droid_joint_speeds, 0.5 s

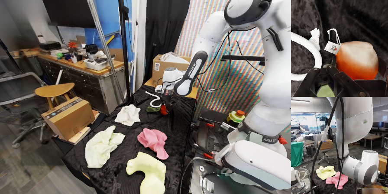R joints -36 34 17 -134 -36 164 -42, 473 -114 38, -1 0 -100, -82 58 0, 73. Camera 283 538 616, 41 -71 -57, -86 -51 2

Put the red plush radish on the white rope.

[-0.01, -0.01, 0.01, -0.01, 0.00, -0.01, 0.01, 0.00]
